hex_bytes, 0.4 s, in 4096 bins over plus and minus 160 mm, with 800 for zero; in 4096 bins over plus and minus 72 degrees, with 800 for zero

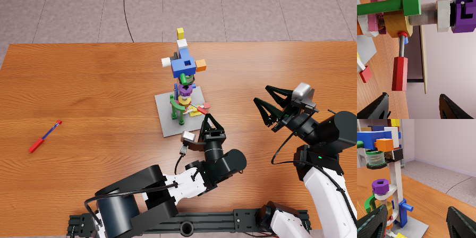R 235 501 272, -70 0 71, 71 2 70, 52. L 97 639 253, -11 13 99, 9 -99 14, 46. Camera 795, 1 93 38, 100 -1 0

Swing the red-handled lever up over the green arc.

8008008008008008006C97D77828817FB8238107E6
